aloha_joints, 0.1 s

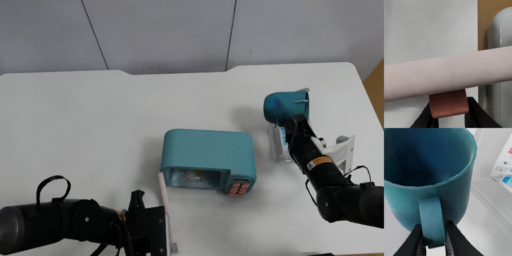R joints 4 83 -9 7 -48 69, 320 -280 157, 92 7 -40, -36 -28 -89, 14. L joints -57 86 -30 -49 18 74, 102 32 99, -3 -50 -87, -100 -4 6, 19. Camera 11 -30 720, 49 -3 -87, -6 -100 0
[-1.001, 1.501, -0.516, -0.861, 0.319, 1.293, 0.19, 0.071, 1.449, -0.161, 0.114, -0.831, 1.210, 0.14]

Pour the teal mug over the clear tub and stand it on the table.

[-1.001, 1.501, -0.516, -0.861, 0.319, 1.293, 0.17, 0.112, 1.498, -0.143, 0.161, -0.902, 1.423, 0.00]
